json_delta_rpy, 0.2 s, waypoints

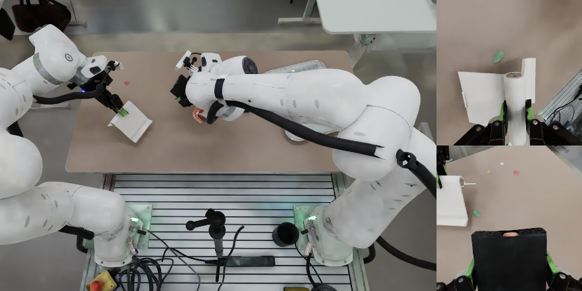R 435 143 144, 29 66 -69, 91 -41 0, 83. L 364 373 119, -23 -41 -88, -44 -76 47, 26. Camera -164 10 971, 42 1 -91, 0 -100 -1

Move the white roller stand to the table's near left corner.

{"right": {"position": {"x": -2.0, "y": 18.9, "z": -2.6}, "rotation": {"roll": -0.6, "pitch": -0.1, "yaw": 0.8}, "grip": 0.50}, "left": {"position": {"x": -21.7, "y": 28.0, "z": 0.1}, "rotation": {"roll": 0.0, "pitch": 0.1, "yaw": -0.2}, "grip": 0.00}}
